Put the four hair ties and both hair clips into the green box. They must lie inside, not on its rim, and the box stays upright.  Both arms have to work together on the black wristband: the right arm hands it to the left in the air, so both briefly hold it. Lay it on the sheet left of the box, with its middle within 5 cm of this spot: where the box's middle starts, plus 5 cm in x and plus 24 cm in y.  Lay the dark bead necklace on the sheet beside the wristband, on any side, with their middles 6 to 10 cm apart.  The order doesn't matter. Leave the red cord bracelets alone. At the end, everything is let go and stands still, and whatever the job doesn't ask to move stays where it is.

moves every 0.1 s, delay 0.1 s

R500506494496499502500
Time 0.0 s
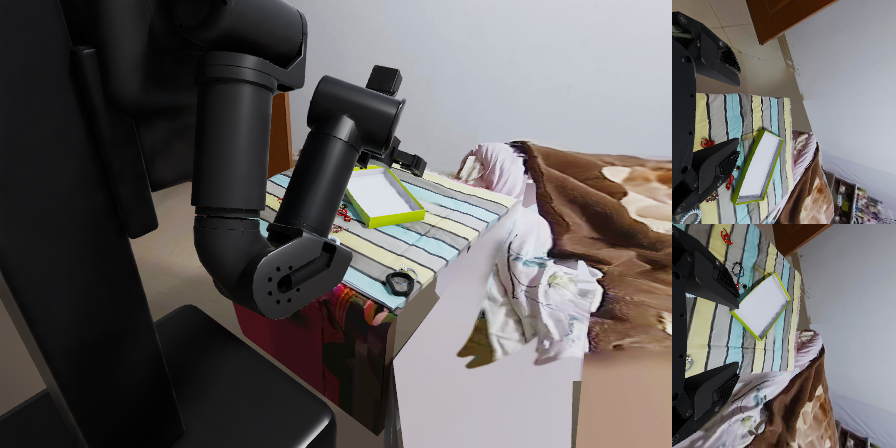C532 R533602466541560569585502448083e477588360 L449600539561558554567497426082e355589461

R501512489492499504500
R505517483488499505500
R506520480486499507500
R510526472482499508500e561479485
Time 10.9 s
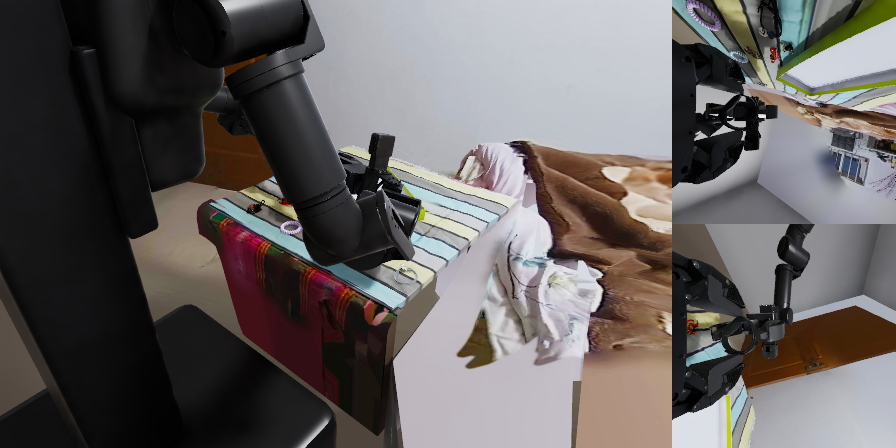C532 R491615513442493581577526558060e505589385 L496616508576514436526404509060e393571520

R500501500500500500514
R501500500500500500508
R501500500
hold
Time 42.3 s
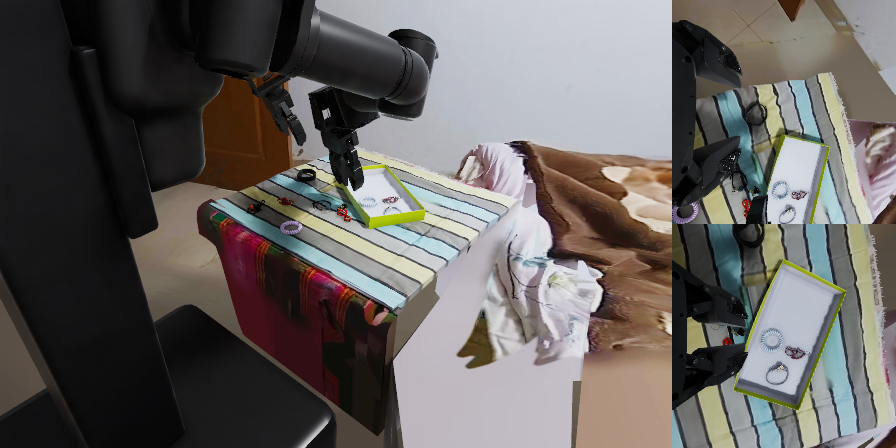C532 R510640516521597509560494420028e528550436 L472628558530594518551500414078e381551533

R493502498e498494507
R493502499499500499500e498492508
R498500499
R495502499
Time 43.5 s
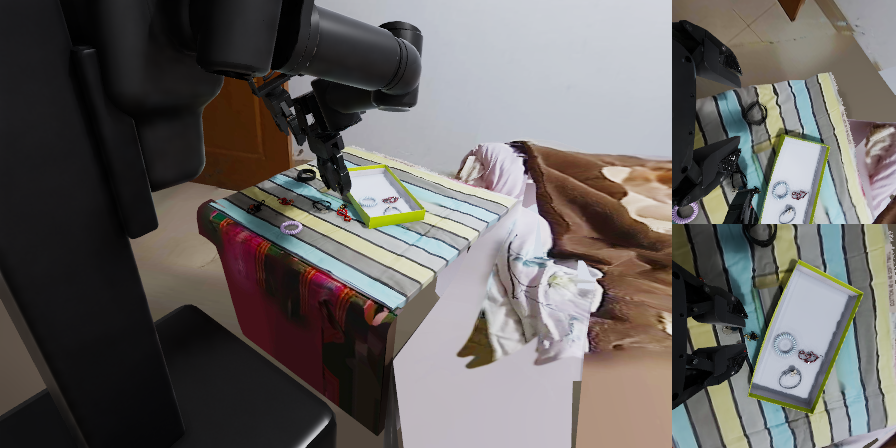C532 R503642514524597505559490420028e525548440 L472628558530594518551500414078e381551533

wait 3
R503508501
R505515502
R505519500
R505519499
R504516499
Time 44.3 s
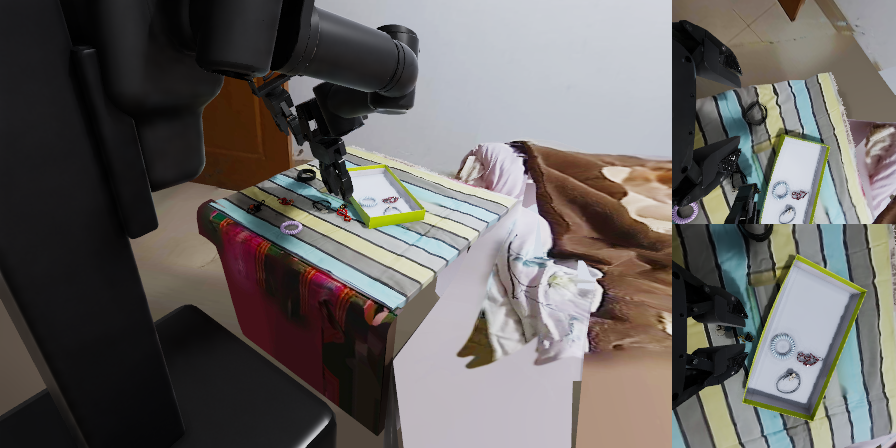C532 R505647515524597506559491420028e524549441 L472628558530594518551500414078e381551533

R504514499
R502510500
R502508499
R501506500
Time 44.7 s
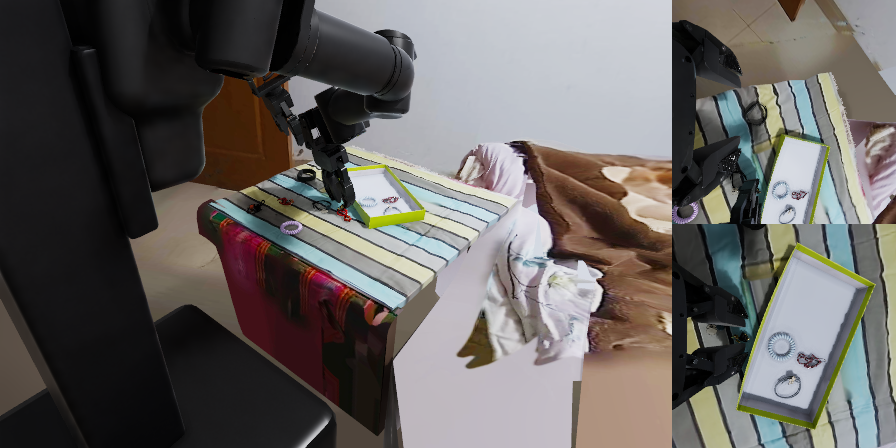C532 R506652515524597506558490419028e523551441 L472628558530594518551500414078e381551533

R501505499
R500503499499500500472
R500502499499500500472
R499501499500500500480
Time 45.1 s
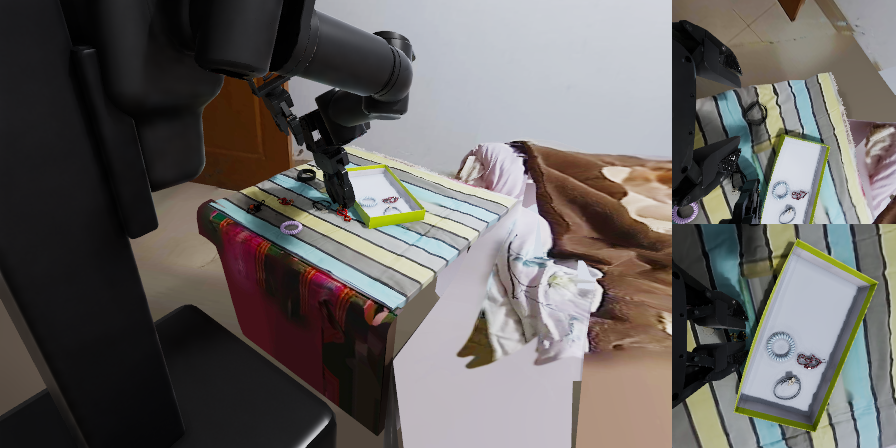C532 R507653515524597505558490419020e522552441 L472628558530594518551500414078e381551533

R499501499500500500480
R500501499500500500480
R499494499
R497488499
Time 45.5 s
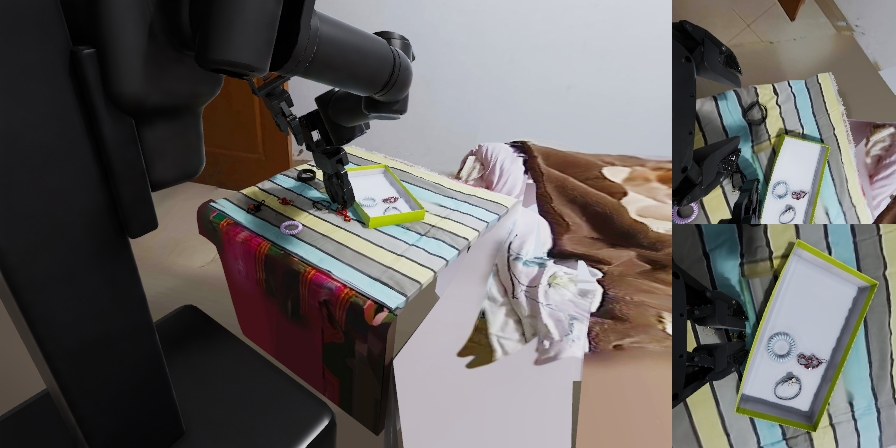C532 R506653515524597505558490419020e522551441 L472628558530594518551500414078e381551533

R496475500
R495466500
R497469502
R497477502
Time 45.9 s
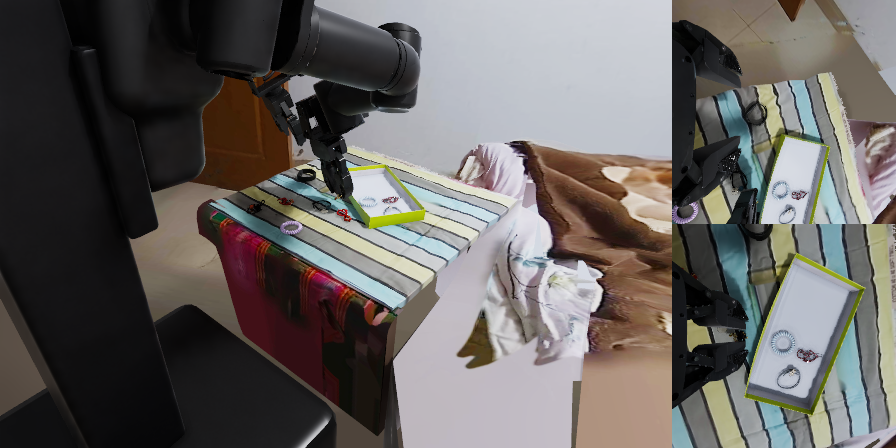C532 R505643514524597505558490419020e525548440 L472628558530594518551500414078e381551533

R499489501
R500496501
hold
hold
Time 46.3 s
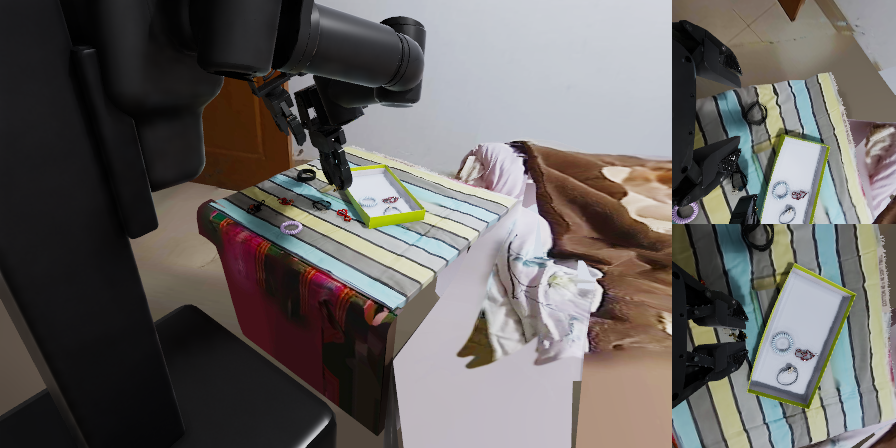C532 R504639514524597505558490419020e527546439 L472628558530594518551500414078e381551533

R508499498501502502490
R516498495501505504490
R525498492502508506490
R528498492504509507490
R531503491504510508490
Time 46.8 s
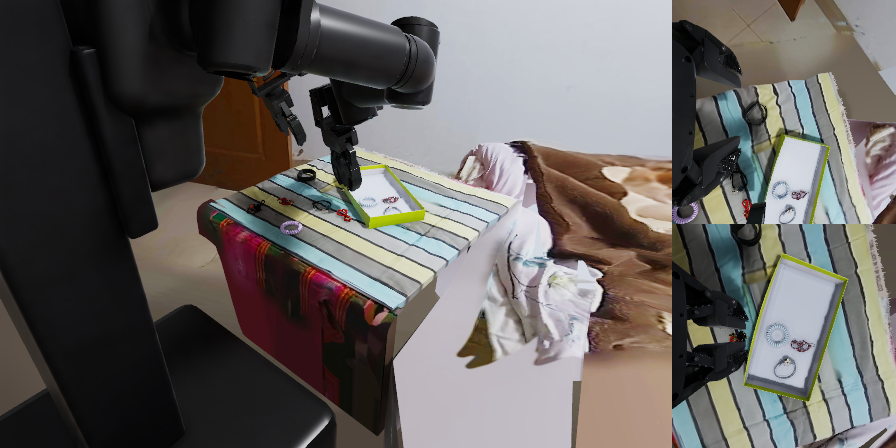C532 R512638512518598506552496415020e531545434 L472628558530594518551500414078e381551533

R527507491503510508490
R518506494502506505490
R511511496502505504490
R507515497502505504490
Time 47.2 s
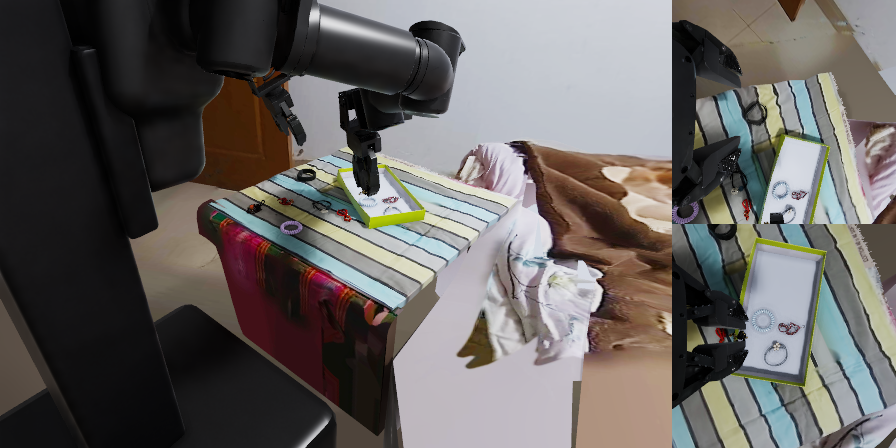C532 R521640510510599509542505409020e536546426 L472628558530594518551500414078e381551533

R509517495501505504490
R507513497501504503490
R505511498500503502490
R502510498
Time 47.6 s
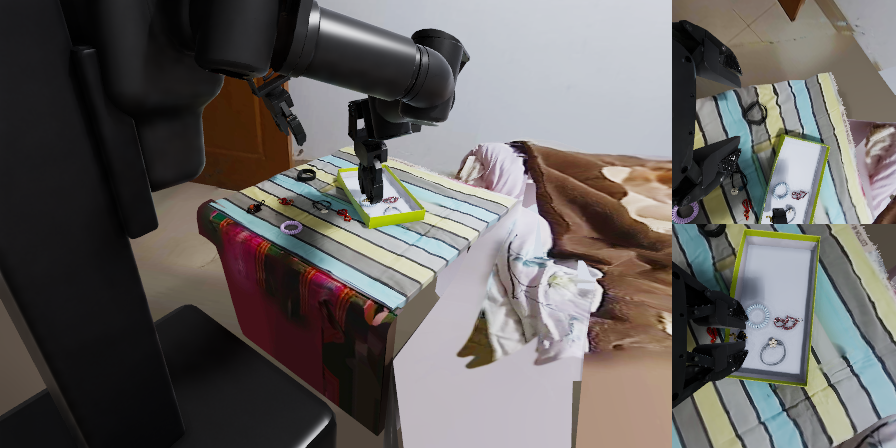C532 R524646509505599511536508407020e536548424 L472628558530594518551500414078e381551533

R500508499
R499508499
R500508499
R500506499
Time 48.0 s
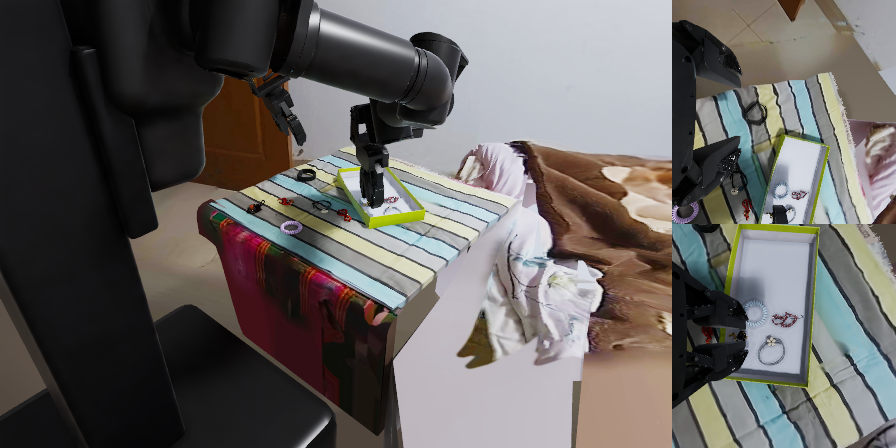C532 R524648509505599511535509407020e536549425 L472628558530594518551500414078e381551533

R500505499500500500515
R499506499500500500515
R499505499500500500513
R500503499500500500506
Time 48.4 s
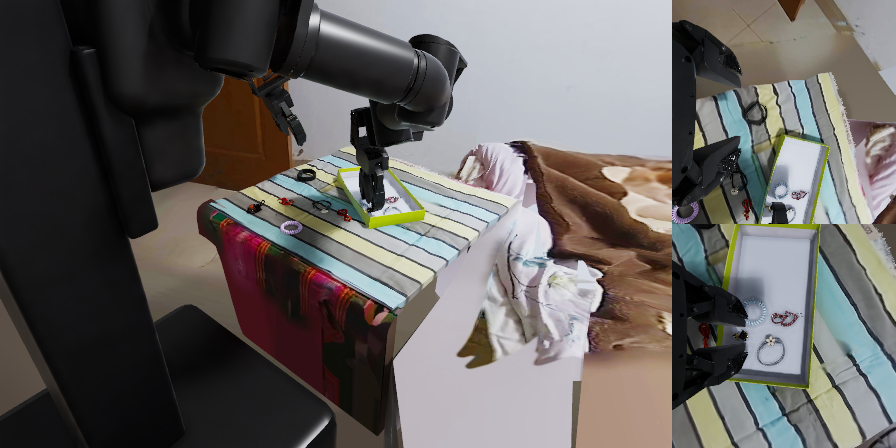C532 R524650509505599511535509407030e535550425 L472628558530594518551500414078e381551533

hold
hold
hold
R503495495 L500502491499500501494
R506487491 L500504482499500502494
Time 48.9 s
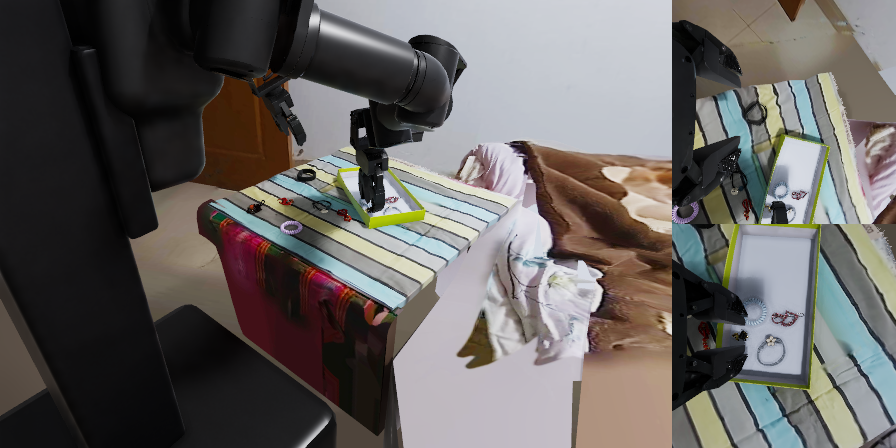C532 R524650508504599511535509407034e536550424 L472628558529594518551500414078e381552533

R511479486501494498500 L502506471498500503495
R513474483502487496500 L502507466497501504500
R515477479502484495500 L502508464496501504500
R514481479503482495500 L501508465497500504500
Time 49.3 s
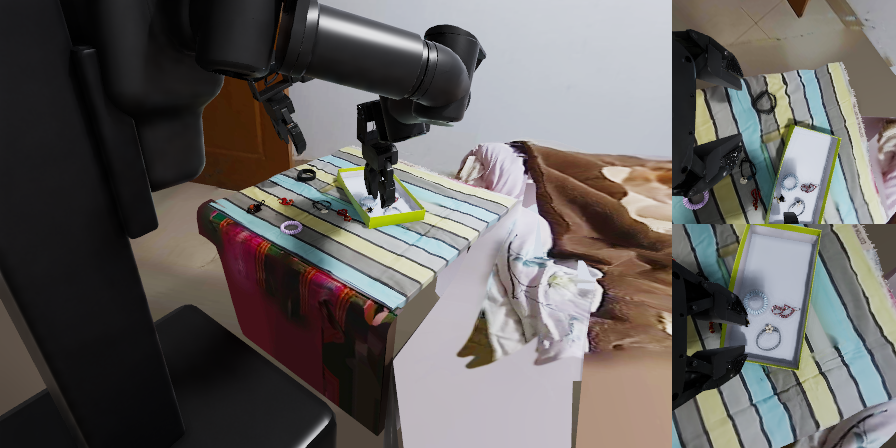C532 R530642502507599513546508412034e541545416 L472630547525596515551501414072e382554532

R515485477503482495500 L501508464497500504500
R516486476503482495500 L501508463497501504500
R516487476502482495500e508490471 L501507465497501504500
R516488475502482495500e506491471 L501507464497501504500
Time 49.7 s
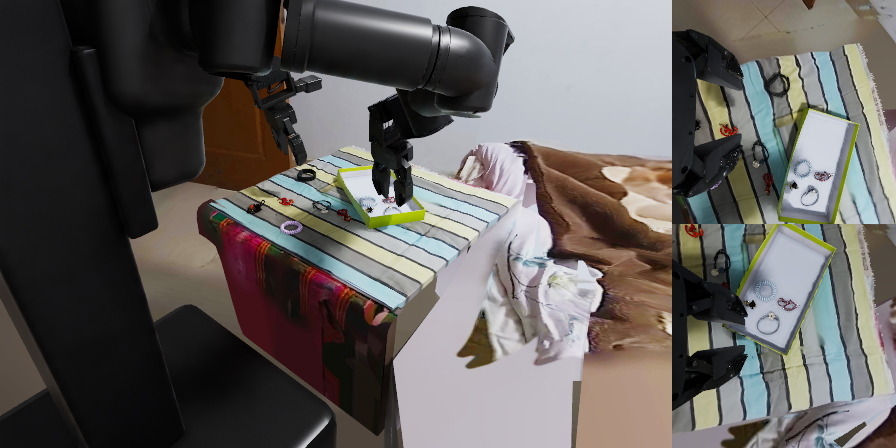C532 R537637492511598519568507427034e546538405 L472633534519597512551501414072e385558530

R515488476503483495500 L501508464497500504500e507512492
R516488476503483495500 L500508464497500504500
R516488476503482495500 L500508464497501504500
R516488475502482495500 L501507464497501504500
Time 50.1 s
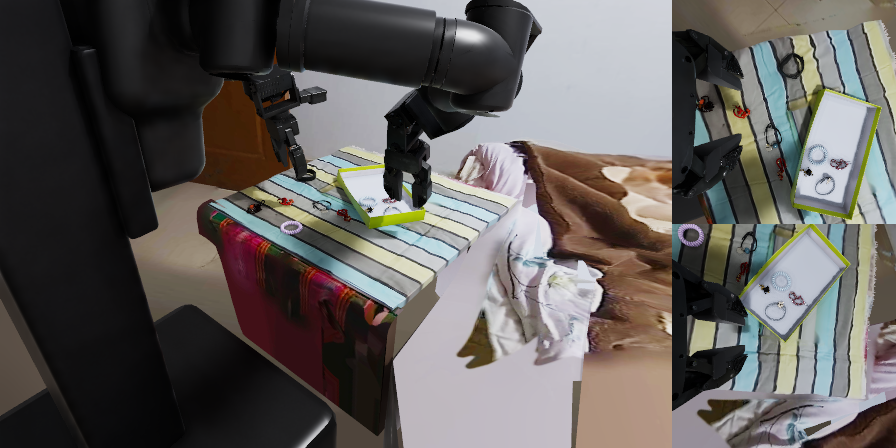C532 R544632482512596527585504448034e548533393 L472636520513599509551501414072e388562528

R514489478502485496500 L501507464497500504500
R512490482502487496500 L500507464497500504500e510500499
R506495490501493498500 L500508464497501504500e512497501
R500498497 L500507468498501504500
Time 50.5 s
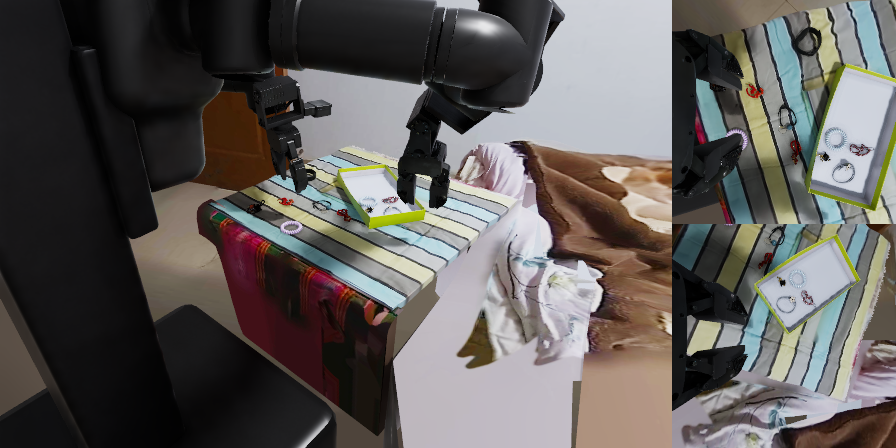C532 R550629474512594532594500466034e548529384 L473639506507600504552500414072e392565526

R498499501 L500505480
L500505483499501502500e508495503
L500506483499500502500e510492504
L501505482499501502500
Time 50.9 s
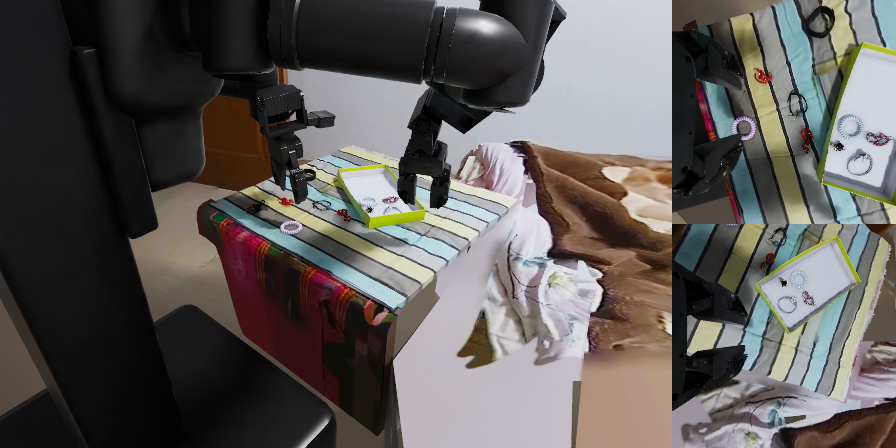C532 R550628473511594532594500466034e548529383 L473641498503600503551500414072e396564525

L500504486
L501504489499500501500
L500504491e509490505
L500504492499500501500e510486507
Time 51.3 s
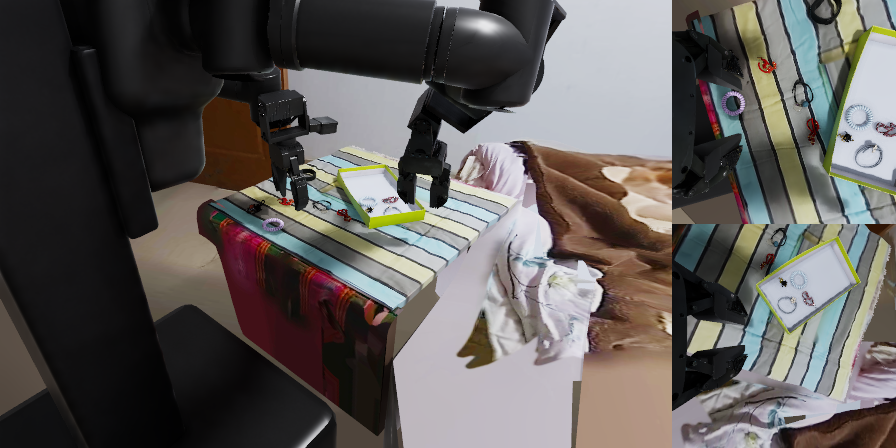C532 R550628473511594532594500467034e548529383 L473643492502600501551500414072e399564525

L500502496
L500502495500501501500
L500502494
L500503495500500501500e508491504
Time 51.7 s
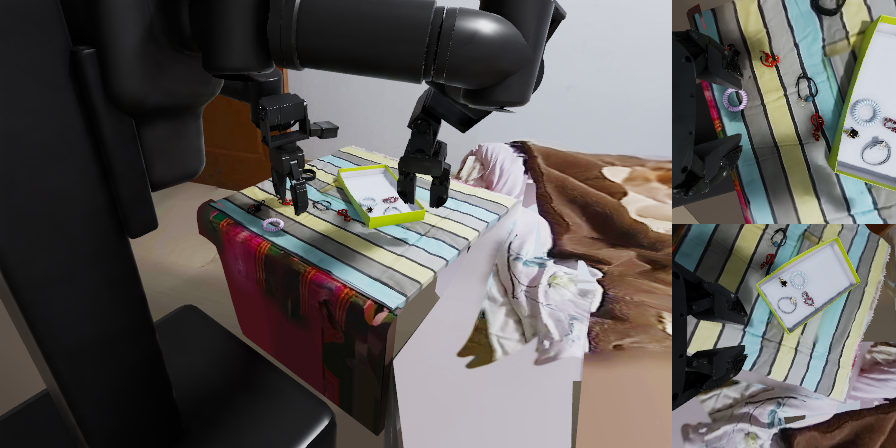C532 R550628473511594532594500467034e548529383 L473644490501600500551500414072e401561527

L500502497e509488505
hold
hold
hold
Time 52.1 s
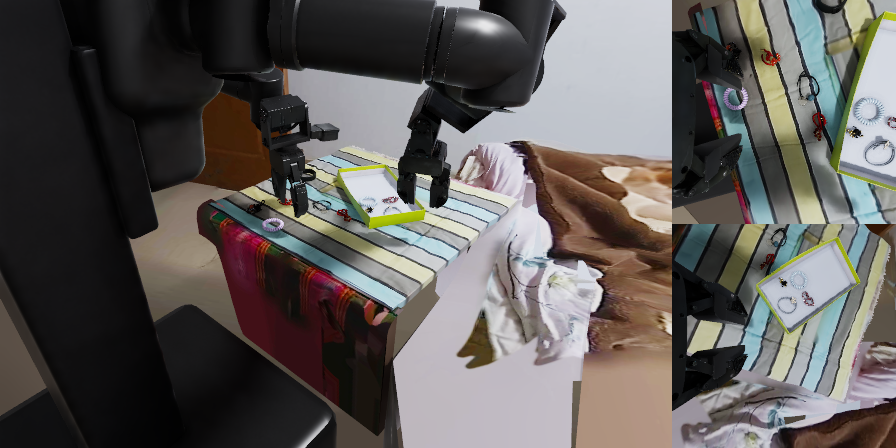C532 R550628473511594532594500467034e548529383 L473645489500600501551501414072e403558528

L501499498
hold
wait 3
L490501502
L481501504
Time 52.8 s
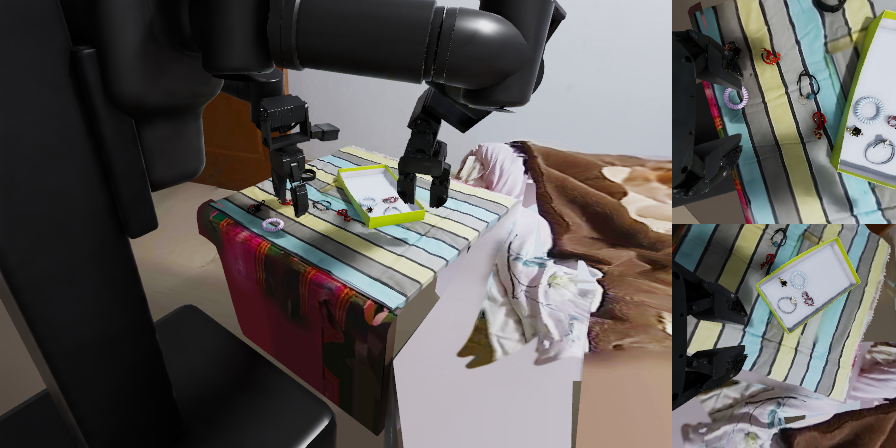C532 R550628473511594532594500467034e548529383 L472644489500600500551500414072e402558528

L472509507
L469516507
L478523504e486500502
L489525501e499502499
